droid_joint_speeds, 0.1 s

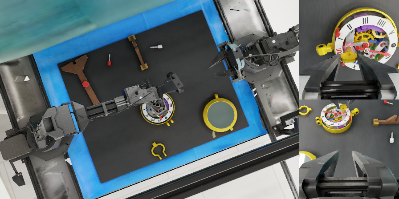R joints 5 -66 69 -6 32 7, -2 -248 202, -1 82 -58, 100 1 0, 22. L joints -2 26 -5 0 69 -14, -19 1 90, -1 0 -100, -98 -21 1, 29. Camera -108 43 1361, 7 -2 -100, -35 -94 0

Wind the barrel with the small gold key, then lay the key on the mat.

[0.00, 0.00, 0.00, 0.00, 0.00, 0.00, 0.62, 0.00, -0.10, -0.03, 0.01, 0.00, -0.01, 1.00]
